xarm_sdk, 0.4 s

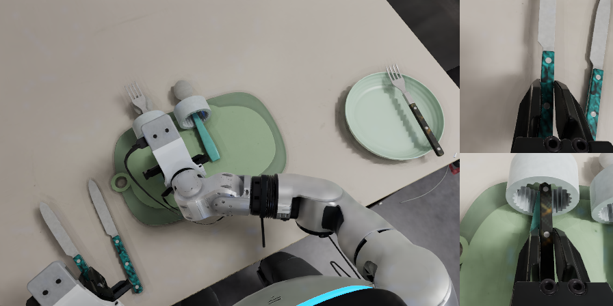R 374 53 33, 81 10 -57, 13 -99 0, 12. L 207 244 40, 71 22 -67, 29 -96 0, 12. Camera 86 39 675, 34 -14 -93, -38 -92 0
right.set_servo_cartesian([374.2, 52.6, 33.3, 179.8, -55.2, 7.5])
right.set_gripper_position(121)
left.set_servo_cartesian([206.9, 244.3, 39.8, 179.9, -48.2, 16.9])
left.set_gripper_position(128)

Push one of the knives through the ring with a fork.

right.set_servo_cartesian([376.6, 52.9, 34.7, 179.5, -56.0, 7.8])
right.set_gripper_position(232)
left.set_servo_cartesian([214.1, 218.1, 52.3, 173.5, -48.2, 16.7])
left.set_gripper_position(0)
